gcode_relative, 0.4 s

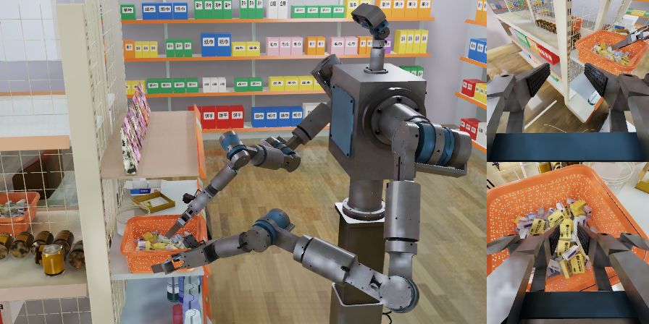R 592 -103 79, 61 -22 -76, -37 -93 -3, 32. L 602 212 148, 61 -61 -50, -71 -71 0, 63. Base. Camera 523 1461 886, -10 -93 -34, -99 10 0

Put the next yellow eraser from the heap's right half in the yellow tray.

T1 G91 G1 X13.5 Y-1.2 Z-16.4 A-0.2 B-0.2 C0.3 S33.3
T2 G91 G1 X0.0 Y0.0 Z0.0 A0.0 B0.0 C0.0 S62.0
